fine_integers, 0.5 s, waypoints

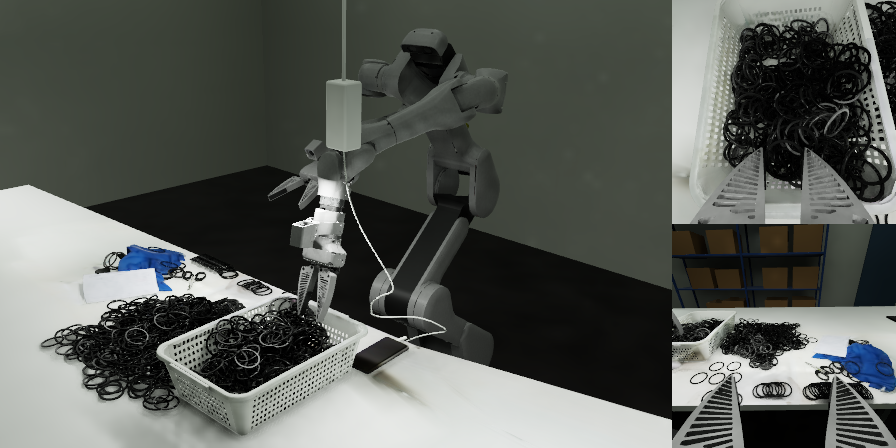R 335 -260 217, 92 0 -38, -1 -100 -2, 119. L 691 182 132, 34 6 -94, -4 -100 -8, 49. Camera 1743 1194 879, -70 -62 -34, -66 75 0
33532,-25999,21655,-26055,292,-17407,11892,69139,18222,13175,-30248,776,-5300,4915

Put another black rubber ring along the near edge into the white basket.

33532,-25999,21655,-26055,292,-17407,11892,67116,16156,17325,-30298,932,-5065,6415
